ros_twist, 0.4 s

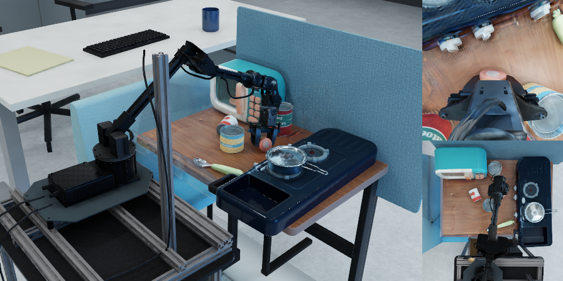R 415 -69 24, -27 -20 -94, -94 28 21, 35. Camera -464 -926 693, 55 68 -48, 78 -63 0

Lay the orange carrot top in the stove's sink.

twist: {linear: {x: -0.024, y: -0.011, z: 0.092}, angular: {x: 0.01, y: -0.05, z: 0.12}}
gripper: {position: 0.000}
